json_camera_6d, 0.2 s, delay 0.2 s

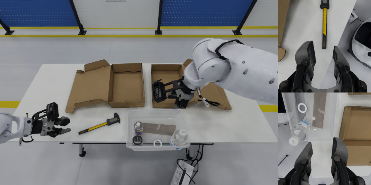R 143 43 586, -20 55 81, -5 -84 55, 41. L -340 162 689, 71 14 70, 40 74 -55, 37. Camera 766, -2 -58 -81
{"right": {"position": [0.143, 0.043, 0.586], "rotation": [-0.979, -0.065, -0.195, -0.053, -0.836, 0.547], "gripper": 0.041}, "left": {"position": [-0.340, 0.162, 0.689], "rotation": [0.588, -0.660, -0.468, 0.395, 0.739, -0.545], "gripper": 0.037}}

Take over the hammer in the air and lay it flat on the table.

{"right": {"position": [0.143, 0.043, 0.586], "rotation": [-0.979, -0.065, -0.193, -0.053, -0.836, 0.546], "gripper": 0.042}, "left": {"position": [-0.341, 0.160, 0.687], "rotation": [0.589, -0.658, -0.468, 0.395, 0.740, -0.544], "gripper": 0.038}}
